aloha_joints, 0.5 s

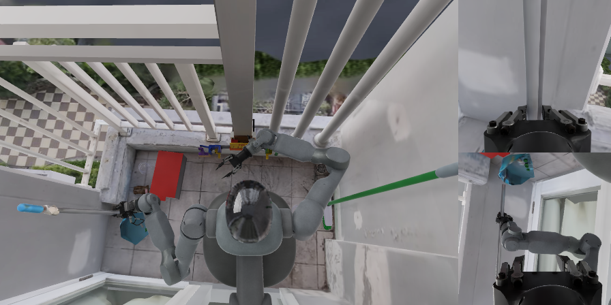R joints 12 58 -64 96 -118 -15 60, 239 151 515, -61 78 -15, -77 -63 -12, 51. L joints 104 -71 -80 -115 -72 7 -75, 26 758 368, -19 85 -49, 97 24 3, 23. Camera -11 6 1834, 26 7 -96, 4 -100 -7
[1.820, -1.244, -1.397, -2.014, -1.256, 0.131, -1.310, 0.24, 0.211, 1.007, -1.111, 1.675, -2.065, -0.258, 1.047, 0.53]

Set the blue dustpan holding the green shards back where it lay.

[1.783, -1.269, -1.306, -1.894, -1.180, 0.037, -1.228, 0.00, 0.211, 1.007, -1.111, 1.675, -2.065, -0.258, 1.047, 0.54]
